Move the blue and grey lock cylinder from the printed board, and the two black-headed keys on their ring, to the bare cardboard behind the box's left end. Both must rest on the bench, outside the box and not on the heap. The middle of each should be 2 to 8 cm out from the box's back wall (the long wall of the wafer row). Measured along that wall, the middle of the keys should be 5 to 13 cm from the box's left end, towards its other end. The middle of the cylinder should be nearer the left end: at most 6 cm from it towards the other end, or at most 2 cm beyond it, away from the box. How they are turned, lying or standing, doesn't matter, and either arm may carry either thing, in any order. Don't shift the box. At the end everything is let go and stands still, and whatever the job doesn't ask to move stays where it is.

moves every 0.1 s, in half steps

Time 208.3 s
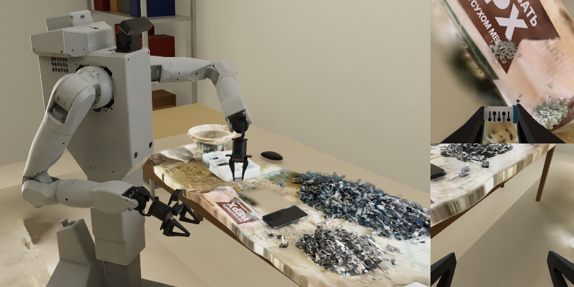C519 R483708622588536470467502406089e335699682 L523698699496595470401499512031e508622820 E500540

L521488571505488496490
L521488571505488496490
L518492575506488498490
L518494575506488500490
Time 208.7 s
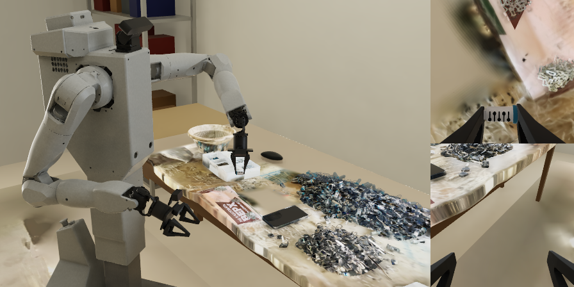C519 R483708622588536470467502406089e335699682 L525698714499597474400500504031e503615829 E500540

L519492572506488498490
L521492571506488498490
L515494573506488498490
L514498576508488499490
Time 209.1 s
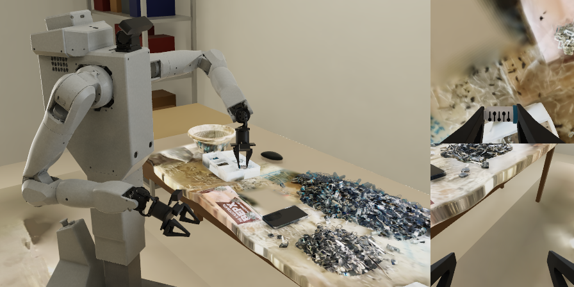C519 R483709621588535469467502406089e335698682 L529697729502597478400501495031e495612840 E500540

L510494577509488501490
R498490501 L510490577509486501490
L515492578509486501490
L515492578509486501490
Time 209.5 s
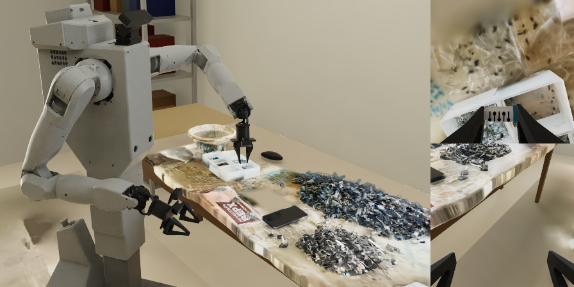C519 R483707621588535469466501406089e335692682 L531697744502598482401500488031e488607847 E500540

R498508501e499472503 L513494579511486500490e460474535
R498504501 L511494579511488500490
R501496502e500476500 L512488577509488501490e461474532
L515492578507486502490
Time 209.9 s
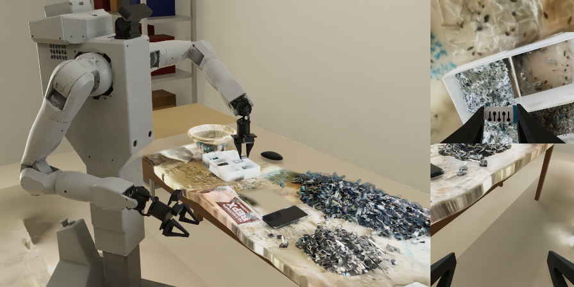C519 R482709621588536469466501406089e335687682 L532697757502599487402500481031e482603852 E500540

R500506500 L517496579509486501490
R499504498e502476499 L516496580509486501490e468476523
L513492579509486501490
L512494577508486503490
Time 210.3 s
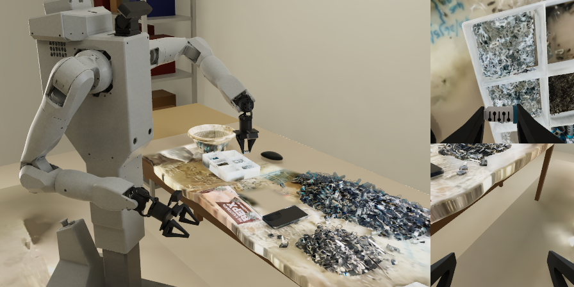C519 R482709621588536469466502406089e335684682 L535697773502600492404500472031e474600857 E500540

L514496580510486503490
L518496581511486500490
L512492577509488501490
L512498575507490502490
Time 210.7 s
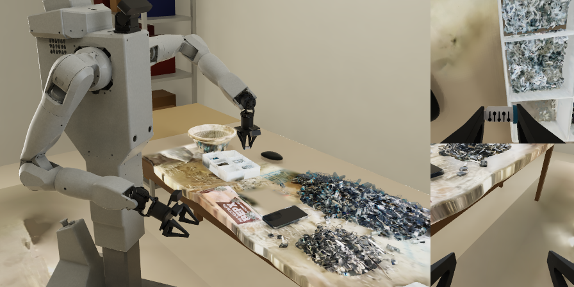C519 R482709621588536469466502406089e335682682 L537697788501600497407500464031e469597861 E500540

L516506580507490502490
L514508576505490502490
L512528564503494501490
L511546556
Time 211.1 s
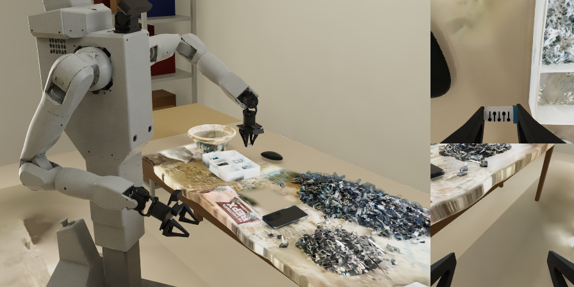C519 R482709621588536469466502406089e335682682 L540701802500600500409500458031e465597863 E500540

L506552549
L502554527
L502558510
L497548499e511524489
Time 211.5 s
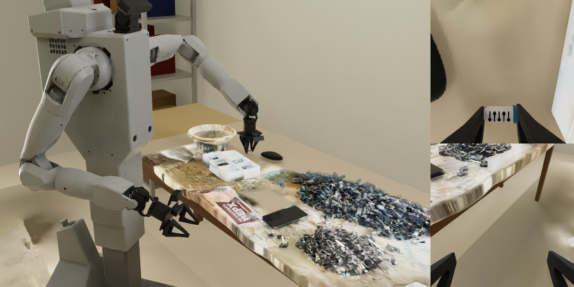C519 R482709621588536469466502406089e335682682 L541710807501600500409501458031e467598862 E500540

L498536494e504524494
L499528498e500522496
L490540506e499522496
L488536509501500502514e499518496
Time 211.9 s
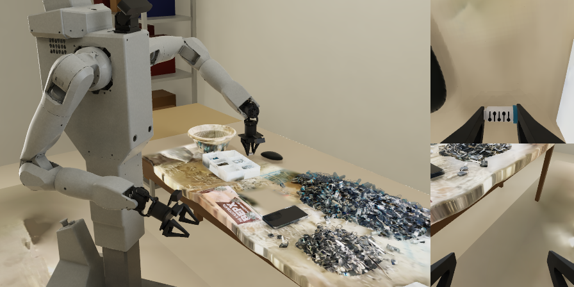C519 R482709621588536469466502406089e335682682 L542714806501600500409501458031e468601861 E500540

L485532506501502502512e499514498
L489522504501502502511
L493512503
L496504501
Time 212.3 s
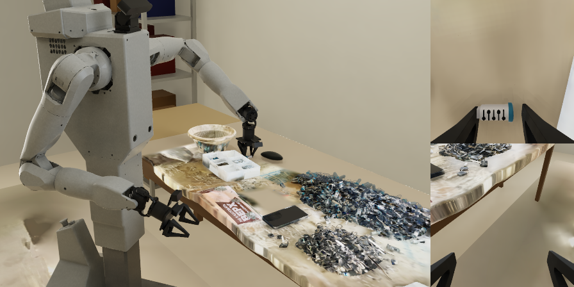C519 R482709621588536469466502406089e335682682 L540718807499600500409500458041e468602861 E500540

L504498499
L504498499
L504462499
L503428497
L506398500
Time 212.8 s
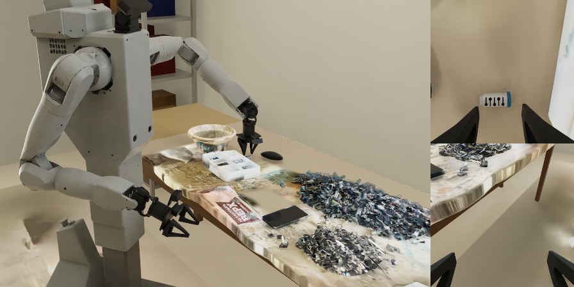C519 R482709621588536469466502406089e335682682 L540710807499600500409499459041e466600862 E500540

L510390503
L504432505
L501474504
L498496501
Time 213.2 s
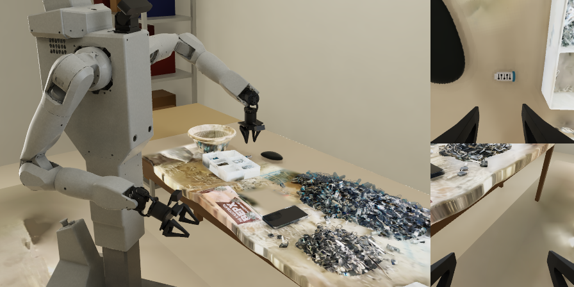C519 R482709621588536469466502406089e335682682 L542698807501600500409501459041e462596864 E500540

L494502500
L496500500
hold
hold
L499498470
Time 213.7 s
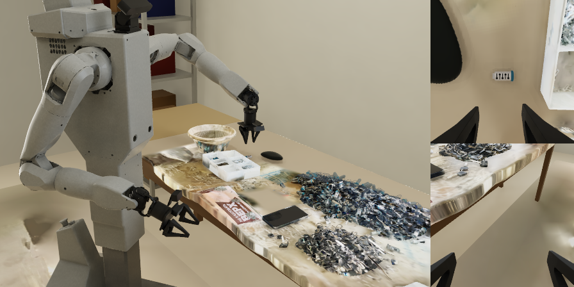C519 R482709621588536469466502406089e335682682 L542698807501600501409501458041e463597864 E500540

L501498442497500499500
L502496420495502498500
L500494416496502500500
L503494441496502500500
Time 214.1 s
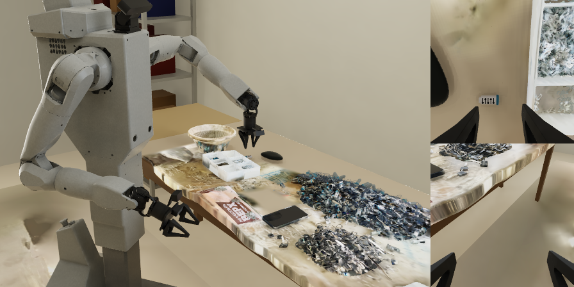C519 R482709621588536469466502406089e335682682 L540701795500600499409500459041e467599861 E500540

L510488458
L513482472
L513480478
L515482471497500497500
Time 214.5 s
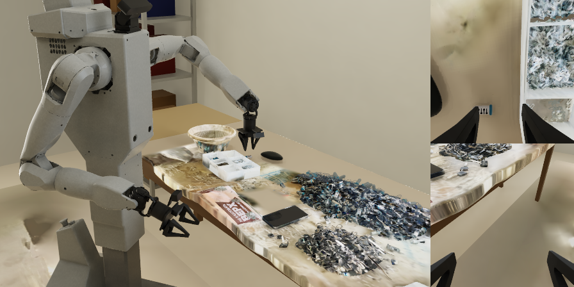C519 R482709621588536469466502406089e335681682 L540701791500600498409499459041e470599860 E500540

L517480461
L515482439
L513480422
R501494502 L510478415497502497500
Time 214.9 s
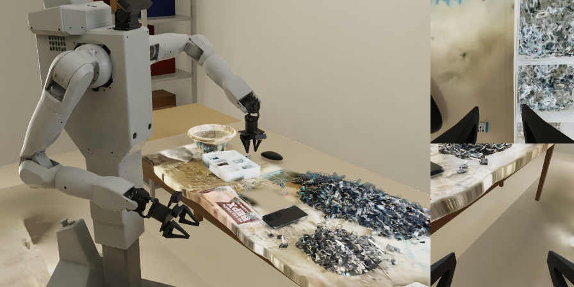C519 R482710621588536469466502406089e335678682 L542700780502600496409500459041e477596855 E500540

R503488501 L504482419
R502494499 L501490425499500498500
L499490430
Re502478499 L500486423496502501500e541490461
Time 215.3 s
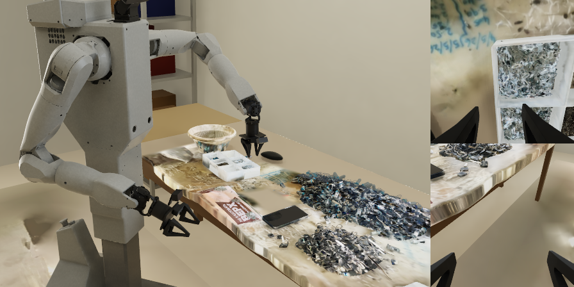C519 R482708621588536469466502406089e336673682 L542699765503600494409500459041e487593847 E500540

R498506501 L503490424
R498508501 L508492431499502498500
R500506500 L506492427499502498500
Re500502500 L503488419e536506460
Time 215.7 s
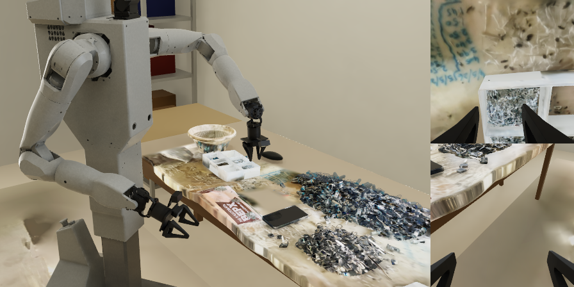C519 R482710621588537469466502406089e336670682 L543699751504600492409501460041e494593839 E500540

R502496499e498512501 L501492425496502500500e530512465
R502494499e498518501 L504492426e528516468
R500504500e496520501 L504496426e529520463
R500506500e496520501 L504496428497500499500e529520463
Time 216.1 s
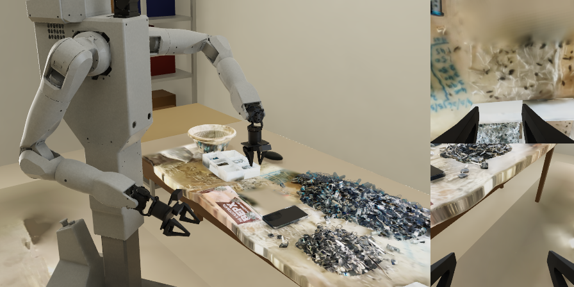C519 R482709621588536469466502406089e337669682 L543699738504600491408500460041e501594830 E500540

R498504501e496522501 L502492422495502498500e530518461
Re496522501 L504494421e529518457
L511498427
R499504498e497516499 L505500423496502500500
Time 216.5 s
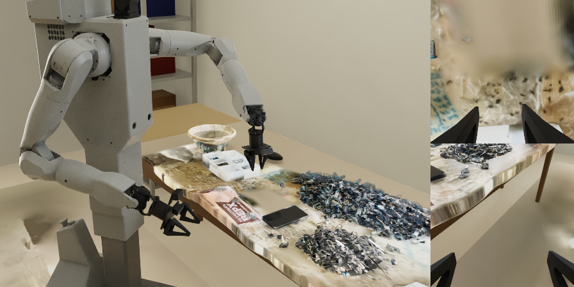C519 R483708621588535469467502406089e337670682 L543698724505599489408500460041e507596821 E500540

Re497516499 L504500419
R498506501 L508502426497500497500
L509500424
L504498419495502498500
